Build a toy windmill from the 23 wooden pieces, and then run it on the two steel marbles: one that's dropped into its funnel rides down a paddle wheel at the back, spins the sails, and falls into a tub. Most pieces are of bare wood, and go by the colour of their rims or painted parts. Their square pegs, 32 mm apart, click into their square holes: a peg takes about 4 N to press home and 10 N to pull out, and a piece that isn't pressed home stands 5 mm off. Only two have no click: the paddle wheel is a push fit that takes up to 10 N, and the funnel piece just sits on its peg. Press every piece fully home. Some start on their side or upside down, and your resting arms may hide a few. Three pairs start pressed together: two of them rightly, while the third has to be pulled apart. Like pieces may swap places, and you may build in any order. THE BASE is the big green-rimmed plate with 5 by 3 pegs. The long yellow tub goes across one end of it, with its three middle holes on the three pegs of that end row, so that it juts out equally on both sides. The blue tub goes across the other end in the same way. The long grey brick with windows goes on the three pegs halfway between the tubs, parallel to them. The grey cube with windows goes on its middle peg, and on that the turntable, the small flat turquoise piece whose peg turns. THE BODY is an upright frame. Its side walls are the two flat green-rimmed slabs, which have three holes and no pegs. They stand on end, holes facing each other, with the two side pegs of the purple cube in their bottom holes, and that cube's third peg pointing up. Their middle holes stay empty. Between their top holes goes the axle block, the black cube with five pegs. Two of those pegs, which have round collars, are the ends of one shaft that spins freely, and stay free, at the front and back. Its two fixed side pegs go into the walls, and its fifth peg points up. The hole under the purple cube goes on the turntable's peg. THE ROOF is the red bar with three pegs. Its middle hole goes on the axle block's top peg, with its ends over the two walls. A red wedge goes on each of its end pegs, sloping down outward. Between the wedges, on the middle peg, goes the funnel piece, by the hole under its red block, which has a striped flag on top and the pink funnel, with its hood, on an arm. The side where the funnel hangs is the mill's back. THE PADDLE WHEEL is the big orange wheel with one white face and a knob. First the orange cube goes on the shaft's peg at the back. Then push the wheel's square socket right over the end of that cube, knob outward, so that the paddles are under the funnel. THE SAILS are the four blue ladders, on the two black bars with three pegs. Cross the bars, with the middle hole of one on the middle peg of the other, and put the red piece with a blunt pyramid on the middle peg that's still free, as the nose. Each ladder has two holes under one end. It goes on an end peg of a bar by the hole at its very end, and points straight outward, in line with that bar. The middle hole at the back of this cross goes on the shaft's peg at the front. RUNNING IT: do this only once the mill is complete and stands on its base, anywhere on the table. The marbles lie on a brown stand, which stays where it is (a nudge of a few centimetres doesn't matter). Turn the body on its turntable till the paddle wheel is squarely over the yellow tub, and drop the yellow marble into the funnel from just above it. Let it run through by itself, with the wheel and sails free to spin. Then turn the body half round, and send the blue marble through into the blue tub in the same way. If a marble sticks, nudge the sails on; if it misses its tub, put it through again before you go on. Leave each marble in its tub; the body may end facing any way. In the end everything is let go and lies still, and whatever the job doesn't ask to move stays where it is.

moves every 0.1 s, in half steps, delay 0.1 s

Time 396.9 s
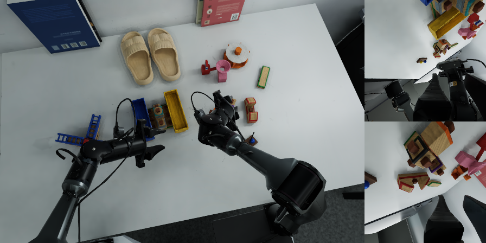C573 R544704327544567560459456580035 L486690294573560532509445583047

R512516531507538537506
R512516531507538537500
R512518531507540537500
R512518531507540537500
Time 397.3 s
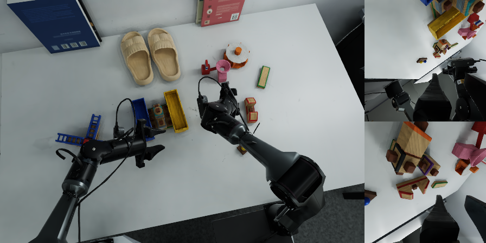C573 R547704332544572554485447583040 L486690294573560532509445583047

R514518532507540537500
R514518532505538535500
R515520533505540535505
R515520533507540537505
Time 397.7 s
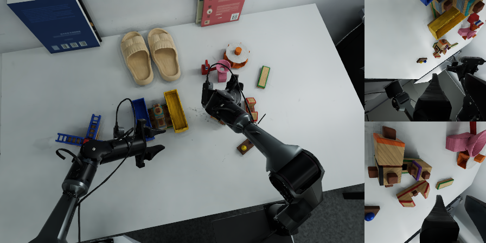C573 R550704337543577548512443581041 L486690294573560532509445583047

R518520533507540537500
R518520533508540535500
R518522536508540535500
R518522536508540535500
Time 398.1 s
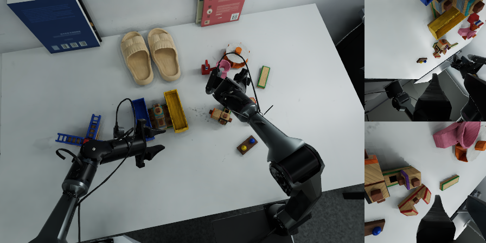C573 R554705342540582542539444573045 L486690294573560532509445583047

R520522538508542535505
R521522536508542535505
R521522536507542534500
R524524536507542534500
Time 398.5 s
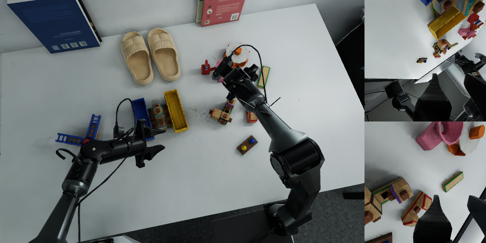C573 R558707347535586537562449559049 L486690294573560532509445583047

R525524534508542532500
R528524534508542532500
R528524534508542532500
R530524536510544534500
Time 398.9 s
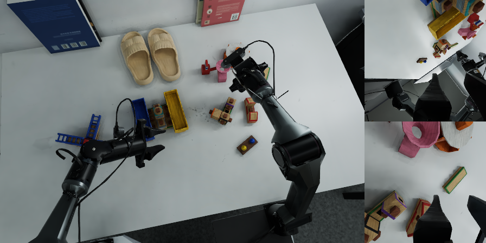C573 R562709351531589533579456544049 L486690294573560532509445583047

R531526534508544532500
R531526534508544532500
R532526533508544532500
R532526533508544532500
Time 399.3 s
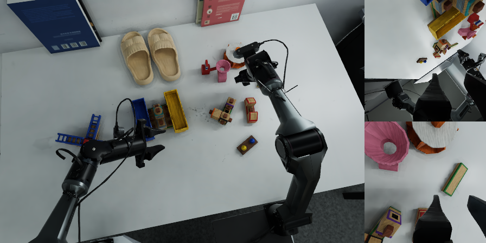C573 R569712356525593529593469519049 L486690294573560532509445583047

R535526533508544532500
R536528531508544532500
R536528528508542529500
R532524527507538525500
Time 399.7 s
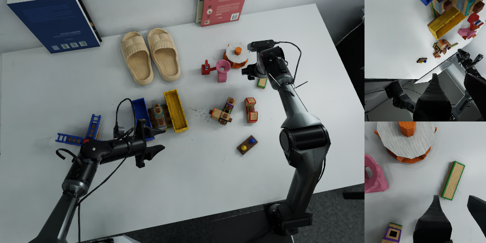C573 R575715360518595526598483496049 L486690294573560532509445583047

R525522523506532522500
R513516518506522517500
R513514515505518515500
R512514517505516513500
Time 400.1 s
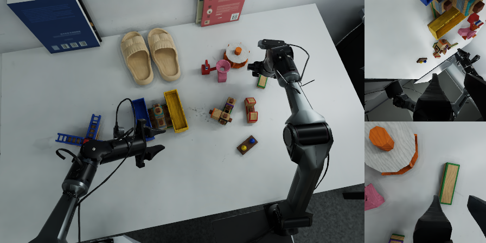C573 R579717361513596525598491481049 L486690294573560532509445583047

R515514516505518513500
R516516515505518513500
R516516515503520514500
R515516516505518513500
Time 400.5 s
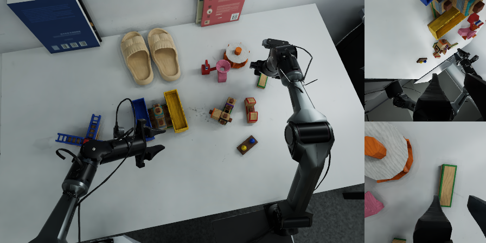C573 R581718362511596524597495475049 L486690294573560532509445583047

R509512514505514510500
R503510511503510508500
R500508511504506507500
R502508510504506507500
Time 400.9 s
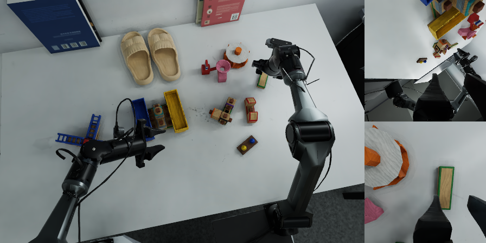C573 R583719363510597524595498469049 L486690294573560532509445583047

R503508508503506506500
R503508508503504506500
R502508507
R500504506
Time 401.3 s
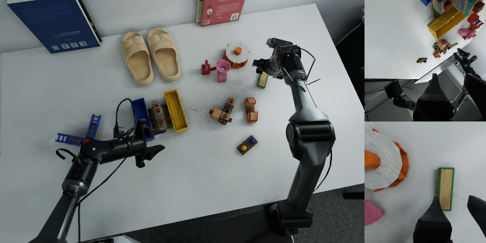C573 R583720364509597525595499468049 L486690294573560532509445583047

R499502504
hold
hold
hold
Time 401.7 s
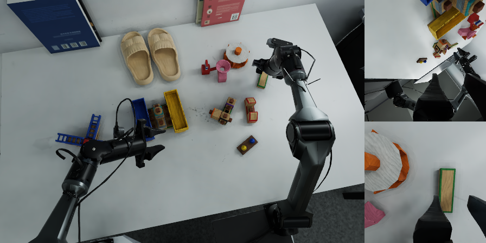C573 R583720364508596525594501467049 L486690294573560532509445583047

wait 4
R501522501
R503544506
R504554507
R504556501
R503548500
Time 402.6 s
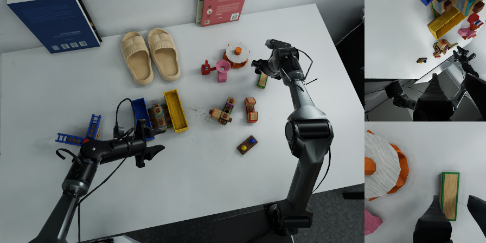C573 R583725366508596526595502467049 L486690294573560532509445583047

R503540500
R503526497
R503516494
R501510493497502500468
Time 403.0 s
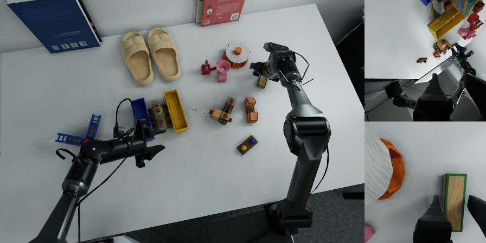C573 R583730367507596526594502467049 L486690294573560532509445583047

R501508493499502499468
R501508493497502500482
R501508493497500500488
R500506494499500499488
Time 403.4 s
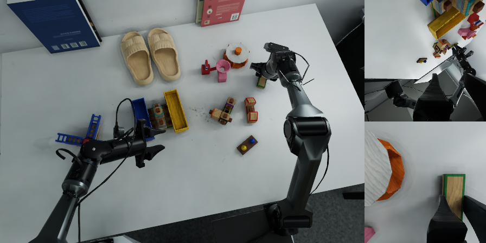C573 R584730367507596527594502466031 L486690294573560532509445583047

R500506494499500499488
R500488494
R498468493
R498454493
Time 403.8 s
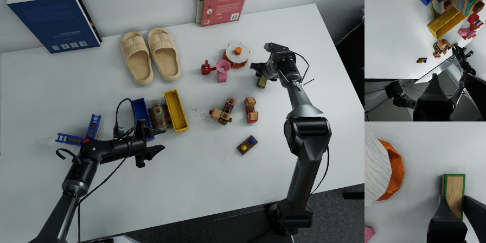C573 R584730367507596527594502466031 L486690294573560532509445583047

R498438496
R499440504
R497450509506498500490
R497462509
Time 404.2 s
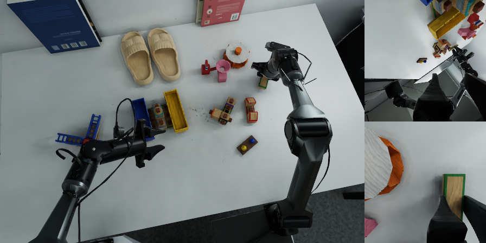C573 R584727365508597523594501465031 L486690294573560532509445583047

R497470509
R497472509
R497472509506498500490
R497478506
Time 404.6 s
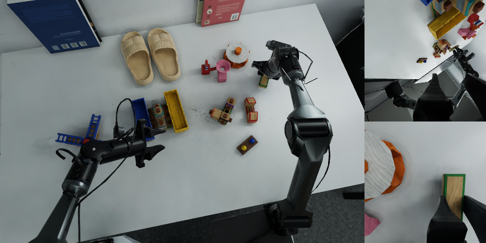C573 R584725365508597523594501465031 L486690294573560532509445583047

R497484506
R497490503
R499496501
hold
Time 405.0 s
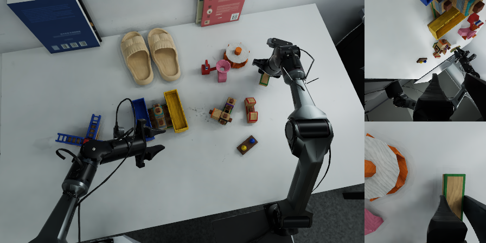C573 R584723366508596525594501466031 L486690294573560532509445583047

hold
hold
R473488491501502501490
R448474482504502501490
R430466476504504501490
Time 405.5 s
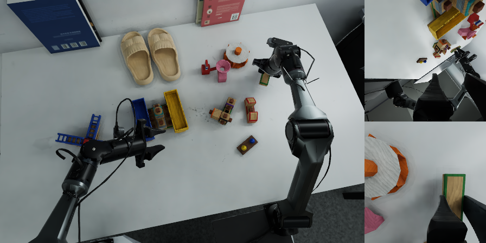C573 R583721365508596526594502466031 L486690294573560532509445583047

R422468469504504501490
R429474461503506500490
R438480458503506500490
R440484455501506499490
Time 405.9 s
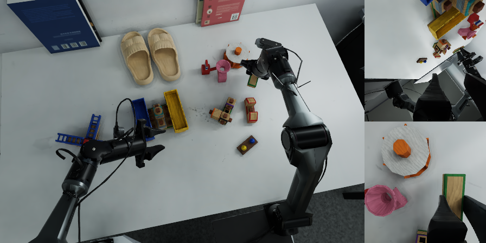C573 R568714360506596528594504465031 L486690294573560532509445583047

R443484452501508499490
R445486451501508501490
R447492445500506500490
R448498438499506499490
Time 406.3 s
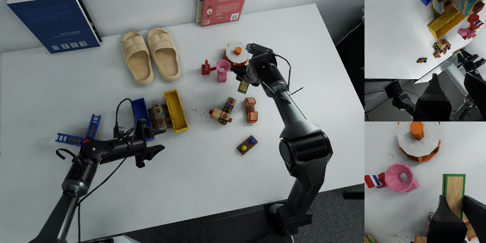C573 R560711353507596528593504463031 L486690294573560532509445583047

R454500438499506499490
R458504436499506499490
R465508438499506499490
R471510443498506496490
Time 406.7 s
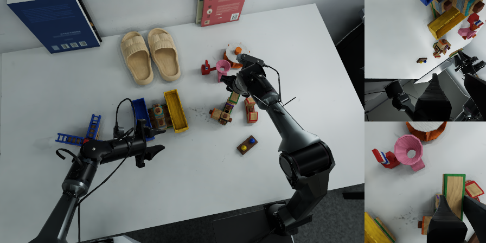C573 R549709341507596526592504461031 L486690294573560532509445583047

R480510457500504497490
R488516466
R492522473500504497490
R492524479
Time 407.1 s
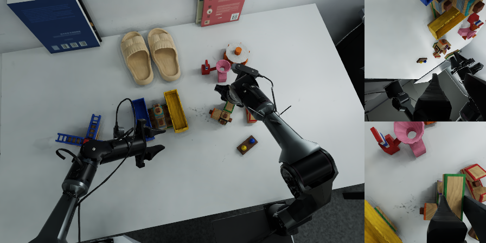C573 R545710333508596525591503459031 L486690294573560532509445583047

R494522483
R497518486
R497516489
R500514492
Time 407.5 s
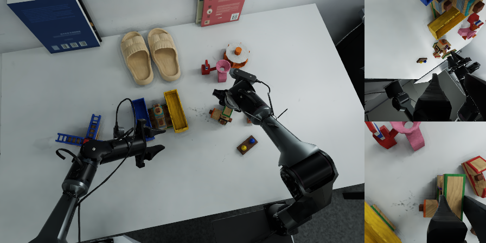C573 R544712330509596525591502458031 L486690294573560532509445583047

R501518496500500497490
R501522499
R503518500
R504518498
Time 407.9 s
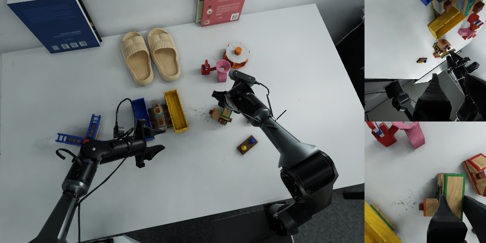C573 R543713329509596525591503458030 L486690294573560532509445583047

R504516498
R504516498
R504514498
R504514498
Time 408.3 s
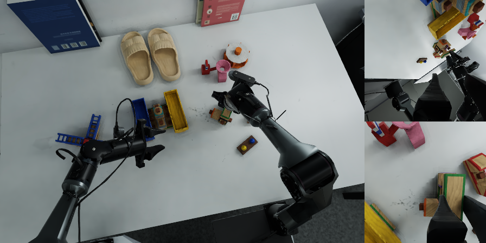C573 R543713329509596525591503458030 L486690294573560532509445583047

R503512500
R503510500
R501508501
R500504500
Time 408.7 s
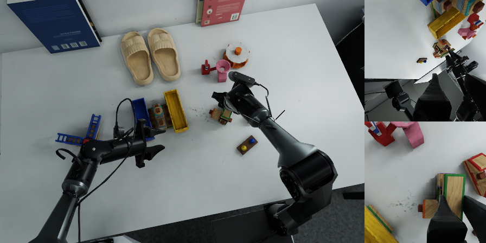C573 R544714329510596525591502458030 L486690294573560532509445583047

hold
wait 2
R500504500
R500508500
R500508500
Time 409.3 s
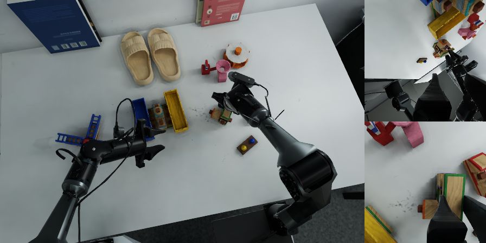C573 R544715329510596525591501458031 L486690294573560532509445583047

R500510500
R500508500
R500508500
R501514501
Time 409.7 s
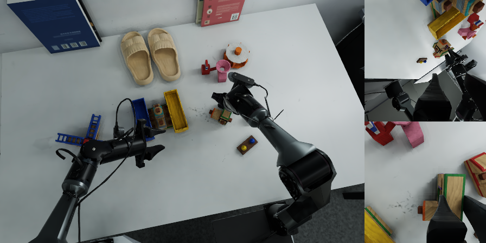C573 R544716329510596525591502458031 L486690294573560532509445583047

R504518501499502501490
R507528493493502499490
R508534486489502498490
R508536483489502498490
